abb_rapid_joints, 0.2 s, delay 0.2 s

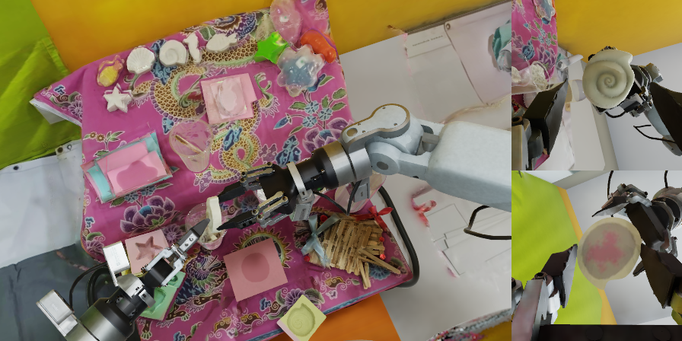R joints -12 37 -43 95 -112 4 46, 403 36 297, 0 98 -18, -94 6 34, 52. L joints 74 -36 -13 -112 -105 24 22, 393 69 300, 49 -87 -6, -25 -21 95, 67. Camera 136 75 1062, 38 -14 -91, -35 -94 0
T_ROB_R: MoveAbsJ [-12.5,37.5,-43.2,95.4,-112.4,4.2,45.7], vmax, fine, tool0;
T_ROB_R: g_MoveTo 51.5;
T_ROB_L: MoveAbsJ [73.8,-35.8,-12.7,-112.3,-105.2,24.4,22.1], vmax, fine, tool0;
T_ROB_L: g_MoveTo 67.0;

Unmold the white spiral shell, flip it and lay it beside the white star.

T_ROB_R: g_MoveTo 40.5;
T_ROB_L: MoveAbsJ [69.5,-36.5,-8.2,-112.1,-106.5,23.1,19.2], vmax, fine, tool0;
T_ROB_L: g_MoveTo 59.0;
